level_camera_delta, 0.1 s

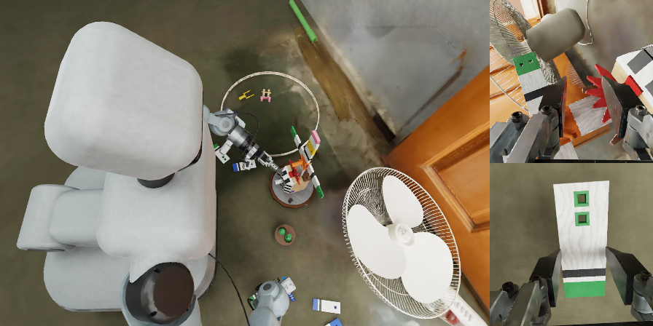R 71 1223 -71, -5 100 -3, 51 0 -86, 41. L 137 1023 378, 76 34 -55, -13 91 38, 31. Camera 1290, 0 93 38, 100 0 0

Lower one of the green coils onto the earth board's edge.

R500500500500500500459 L505512477514510506501
